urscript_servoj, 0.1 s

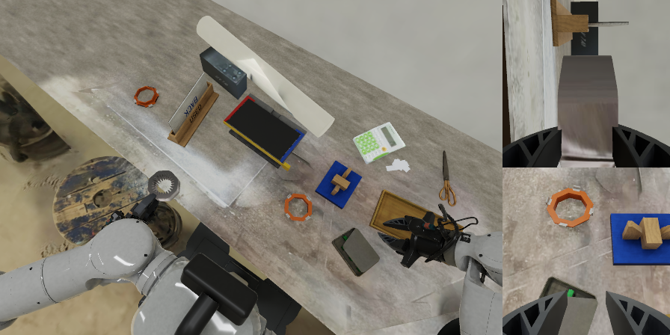R joints 21 -16 -12 -89 39 18 88, 401 -272 206, 1 58 -82, 100 -2 0, 29. L joints 10 57 75 -119 -127 -5 -68, 119 359 63, 100 3 -1, 1 0 100, 37. Camera 119 -26 954, 28 20 -94, 57 -82 0
servoj([0.3682, -0.2795, -0.2116, -1.5478, 0.6886, 0.3107, 1.5362]) # right
rq_move(172) # right
servoj([0.1758, 0.9938, 1.3147, -2.0736, -2.2169, -0.0798, -1.1887]) # left
rq_move(149) # left

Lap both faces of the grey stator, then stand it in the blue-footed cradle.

rq_move(170) # right
servoj([0.1751, 0.9964, 1.3117, -2.0775, -2.2160, -0.0776, -1.2017]) # left
rq_move(255) # left
